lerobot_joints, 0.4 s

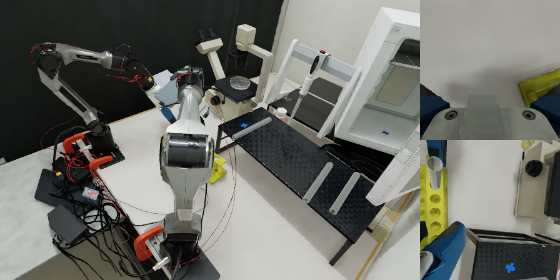R joints 51 81 -74 -9 52 93, 271 6 190, 37 39 -85, 89 10 43, 41. L joints -15 68 -42 3 41 132, 287 209 70, 50 -18 -85, -21 -97 8, 142. Camera -196 -567 761, 51 54 -67, 77 -63 7
{"right_j1.pos": 50.7, "right_j2.pos": 81.2, "right_j3.pos": -74.4, "right_j4.pos": -8.7, "right_j5.pos": 51.8, "right_j6.pos": 93.2, "right_grip.pos": 29, "left_j1.pos": -14.9, "left_j2.pos": 68.0, "left_j3.pos": -42.0, "left_j4.pos": 3.2, "left_j5.pos": 40.6, "left_j6.pos": 132.0, "left_grip.pos": 100}

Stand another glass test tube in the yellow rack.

{"right_j1.pos": 52.0, "right_j2.pos": 83.0, "right_j3.pos": -76.5, "right_j4.pos": -17.8, "right_j5.pos": 58.2, "right_j6.pos": 78.7, "right_grip.pos": 29, "left_j1.pos": -15.0, "left_j2.pos": 68.2, "left_j3.pos": -41.3, "left_j4.pos": 4.0, "left_j5.pos": 41.7, "left_j6.pos": 132.0, "left_grip.pos": 100}
